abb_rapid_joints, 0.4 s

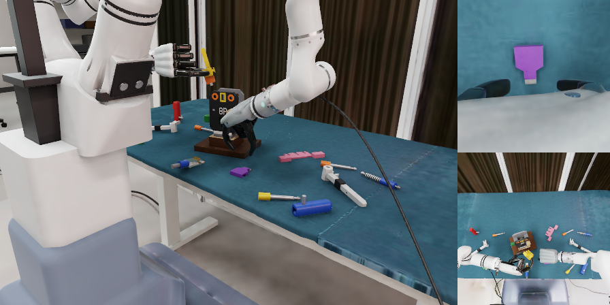R joints 77 -85 -35 -73 -95 69 -12, 350 -96 62, 0 2 -100, 1 100 2, 52, tips -13 91 129, -26 132 150, -24 69 86, -40 74 73, -55 78 62. L joints -57 -86 -8 -55 147 93 52, 329 9 254, 66 -71 -23, -71 -69 11, 39, tips -12 93 123, 3 128 151, 10 72 83, 28 75 80, 45 79 71. Camera -314 -648 377, 70 63 -35, 67 -74 0
T_ROB_R: MoveAbsJ [77.2,-85.0,-35.2,-73.2,-95.0,69.2,-12.2], vmax, fine, tool0;
T_ROB_R: g_MoveTo 51.9;
T_ROB_R: Set_thumb [-12.6,90.7,129.0];
T_ROB_R: Set_index [-25.7,131.8,150.0];
T_ROB_R: Set_middle [-23.9,68.8,86.0];
T_ROB_R: Set_ring [-39.5,74.4,73.4];
T_ROB_R: Set_little [-55.3,77.5,62.0];
T_ROB_L: MoveAbsJ [-57.0,-86.3,-8.0,-54.5,146.9,92.9,52.4], vmax, fine, tool0;
T_ROB_L: g_MoveTo 38.7;
T_ROB_L: Set_thumb [-12.0,92.7,123.4];
T_ROB_L: Set_index [2.8,128.3,151.4];
T_ROB_L: Set_middle [10.2,72.4,83.2];
T_ROB_L: Set_ring [28.4,75.2,79.9];
T_ROB_L: Set_little [45.0,79.5,70.7];

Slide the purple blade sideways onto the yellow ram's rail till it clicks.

T_ROB_R: MoveAbsJ [76.9,-85.7,-35.7,-72.6,-95.5,68.8,-13.1], vmax, fine, tool0;
T_ROB_R: g_MoveTo 59.4;
T_ROB_R: Set_thumb [-12.6,90.8,128.9];
T_ROB_R: Set_index [-25.7,131.1,150.0];
T_ROB_L: g_MoveTo 0.0;
T_ROB_L: Set_thumb [-12.0,92.5,123.7];
